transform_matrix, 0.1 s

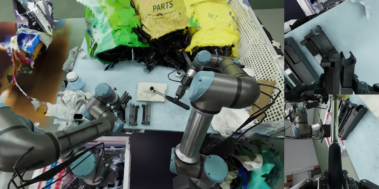R 388 -159 148, -76 51 -40, 27 -31 -91, 29. L 389 193 71, 24 -13 -96, 48 87 0, 52. Camera -123 28 1038, 53 2 -85, 3 -100 0
right matrix: 0.586 0.270 -0.764 0.388 0.805 -0.307 0.508 -0.159 -0.097 -0.912 -0.397 0.148; gripper: 0.029
left matrix: -0.840 0.484 0.244 0.389 0.465 0.875 -0.133 0.193 -0.278 0.001 -0.961 0.071; gripper: 0.052

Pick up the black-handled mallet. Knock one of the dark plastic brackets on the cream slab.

right gripper: 0.000
left matrix: -0.959 -0.005 0.284 0.333 -0.004 1.000 0.005 0.276 -0.284 0.003 -0.959 0.070; gripper: 0.012
